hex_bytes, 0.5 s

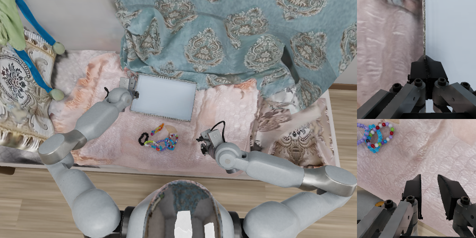R 128 1168 285, -18 91 37, 90 0 43, 22. L -235 1285 605, 8 86 51, 99 1 -17, 2. Camera 1345, 0 94 33, 100 0 0

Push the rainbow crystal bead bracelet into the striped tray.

800800800800800800C9A89480A6B380280A800FFF
